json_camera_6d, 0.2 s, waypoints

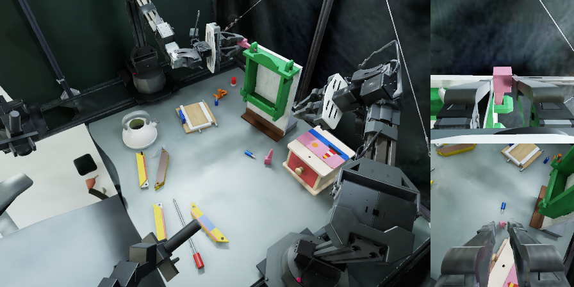R 213 -82 732, -54 22 81, 43 -76 49, 11. L 80 -323 911, 88 -37 30, -2 -66 -75, 21. Camera 794, -1 -65 -76
{"right": {"position": [0.213, -0.082, 0.732], "rotation": [-0.725, -0.616, -0.309, 0.433, -0.756, 0.491], "gripper": 0.011}, "left": {"position": [0.080, -0.323, 0.911], "rotation": [-0.475, -0.656, 0.587, -0.015, -0.661, -0.750], "gripper": 0.021}}

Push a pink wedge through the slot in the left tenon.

{"right": {"position": [0.200, -0.095, 0.749], "rotation": [-0.567, -0.724, -0.393, 0.481, -0.678, 0.556], "gripper": 0.011}, "left": {"position": [0.080, -0.323, 0.911], "rotation": [-0.475, -0.656, 0.586, -0.015, -0.660, -0.751], "gripper": 0.000}}
